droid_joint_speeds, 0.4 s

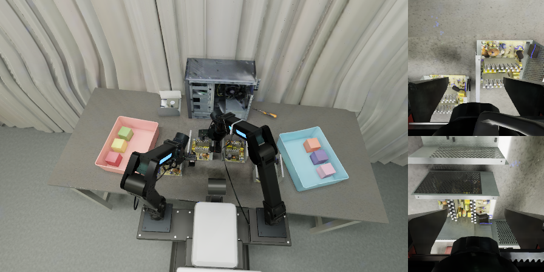R joints 30 129 93 -46 -14 -57, 374 17 123, 0 30 -95, -100 2 1, 83. L joints -18 88 40 -31 -2 -16, 253 177 139, 19 -1 -98, 3 100 -1, 83. Camera -188 37 1146, 51 2 -86, 4 -100 0

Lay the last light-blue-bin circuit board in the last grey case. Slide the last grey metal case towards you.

[-0.27, -0.86, -1.24, 0.29, -0.05, -0.28, 0.00, 0.00, 0.00, 0.00, 0.00, 0.00, 0.00, 0.00]
